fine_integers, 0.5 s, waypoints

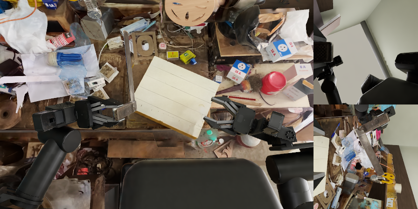R 305 -132 207, 43 90 -10, 90 -42 9, 59. L 275 143 289, -11 -91 40, -90 -8 -42, 32. Camera 151 37 792, 28 0 -96, 0 -100 0
30494,-13250,20712,-15879,-11125,-15225,5854,27453,14266,28888,6319,-11863,16794,3193

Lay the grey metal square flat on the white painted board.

29236,3202,20806,-8992,-12182,-15547,5810,27457,14256,28907,6323,-11857,16791,0
